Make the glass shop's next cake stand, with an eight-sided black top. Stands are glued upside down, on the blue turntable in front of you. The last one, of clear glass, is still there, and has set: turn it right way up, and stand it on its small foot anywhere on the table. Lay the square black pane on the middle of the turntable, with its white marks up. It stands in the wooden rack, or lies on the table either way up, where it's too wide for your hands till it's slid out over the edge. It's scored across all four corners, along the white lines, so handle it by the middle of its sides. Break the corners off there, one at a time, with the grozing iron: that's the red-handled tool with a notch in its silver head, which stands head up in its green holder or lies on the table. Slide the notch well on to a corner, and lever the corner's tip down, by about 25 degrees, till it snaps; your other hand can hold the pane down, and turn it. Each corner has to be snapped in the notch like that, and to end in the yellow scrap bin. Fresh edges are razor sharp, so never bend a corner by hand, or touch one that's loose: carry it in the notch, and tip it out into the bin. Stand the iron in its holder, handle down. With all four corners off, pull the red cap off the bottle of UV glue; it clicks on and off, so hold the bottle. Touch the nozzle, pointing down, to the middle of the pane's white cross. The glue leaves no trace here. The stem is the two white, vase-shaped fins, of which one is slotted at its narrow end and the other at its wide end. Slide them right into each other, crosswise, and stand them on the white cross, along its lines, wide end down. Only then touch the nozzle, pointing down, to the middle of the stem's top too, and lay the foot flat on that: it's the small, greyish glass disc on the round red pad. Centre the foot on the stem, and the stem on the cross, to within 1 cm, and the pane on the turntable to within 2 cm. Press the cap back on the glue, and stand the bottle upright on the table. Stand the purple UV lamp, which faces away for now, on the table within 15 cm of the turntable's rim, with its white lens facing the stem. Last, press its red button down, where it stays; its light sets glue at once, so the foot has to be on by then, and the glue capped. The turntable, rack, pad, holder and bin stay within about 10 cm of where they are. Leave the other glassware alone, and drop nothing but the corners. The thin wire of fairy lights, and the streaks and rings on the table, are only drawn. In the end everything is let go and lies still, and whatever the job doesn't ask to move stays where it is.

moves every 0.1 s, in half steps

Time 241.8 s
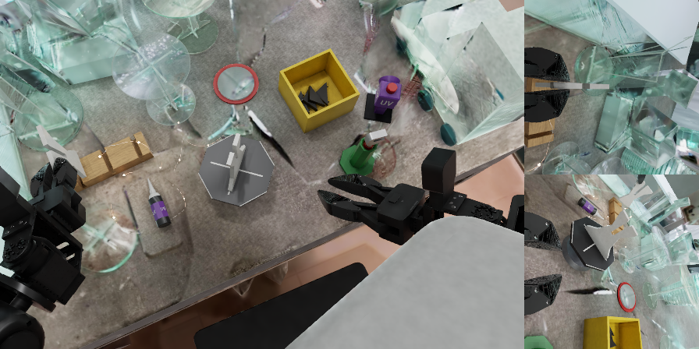C572 R527674302426551544565535567030e643627224 L412667312469553579588484545008e411613179

R425412549479508533500 L554448503540498450493
R428426546479508533500 L559458499539498445493
R431436543481506532500 L559456500541498446493e526528458
R446458529484506522500 L554460501535498452493e533544463
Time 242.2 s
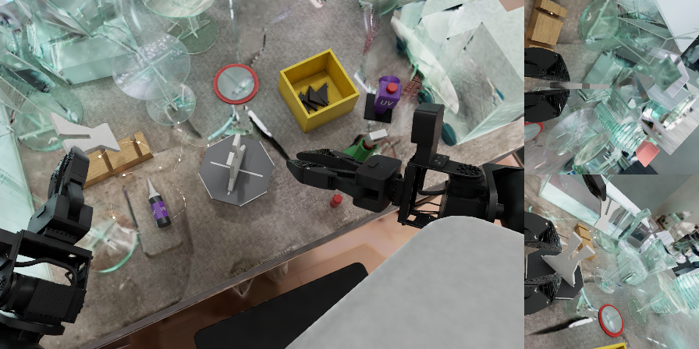C572 R513661310418541541558559557030e632639232 L425658313486536592572440534008e413614172

R460470520489504515500 L546466502530496455493
R466478514491502514500 L530468506523498468493
R472480516491502514500 L520478502515498480493
R455472521485504520500 L518478504513498481493
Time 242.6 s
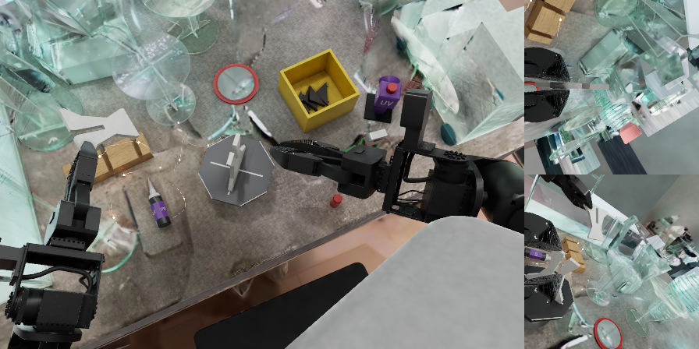C572 R506656313415535540552569550030e625645236 L431654313492525596556421526008e419621168

R440460529479506527500 L524476504516500478493
R424446534474506534500 L537462508525498462493
R415440541470506539500 L551454511530496447493
R415438541468504540500 L559454513532496441493
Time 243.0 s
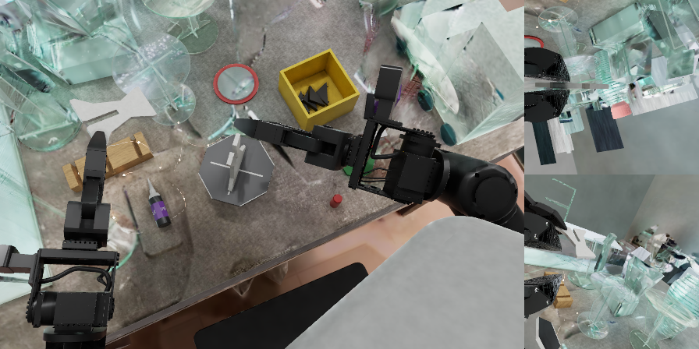C572 R491645320410521538534589532030e610653242 L440646315496509599529405510008e427630167

R417438542469504538500 L561456514533496439493
R431446536473504531500 L553462513528494448493e582570506
R443456527477502524500e462504538 L542466512523496457493e575558508
R462470519486502516500e496496539 L528474509516498470493
